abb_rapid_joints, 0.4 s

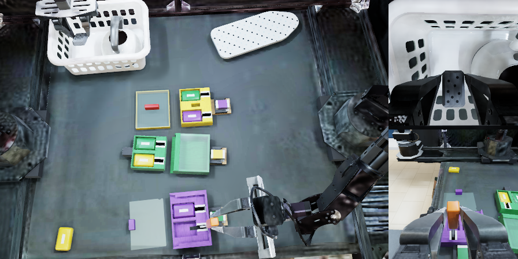R joints 47 6 36 -105 44 131, -239 -54 170, -3 93 -36, 100 3 -1, 16. L joints 59 6 23 0 59 -35, 299 284 92, 2 -2 -100, 4 -100 2, 33. Camera -279 -7 831, 34 -2 -94, -6 -100 0
T_ROB_R: MoveAbsJ [47.1,5.8,35.8,-105.2,43.8,130.6], vmax, fine, tool0;
T_ROB_R: g_MoveTo 16.1;
T_ROB_L: MoveAbsJ [59.4,5.8,23.0,-0.3,59.4,-34.5], vmax, fine, tool0;
T_ROB_L: g_MoveTo 32.9;

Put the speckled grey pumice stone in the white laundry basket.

T_ROB_R: g_MoveTo 0.2;
T_ROB_L: MoveAbsJ [59.4,8.8,26.0,-0.3,54.3,-34.7], vmax, fine, tool0;
T_ROB_L: g_MoveTo 0.0;
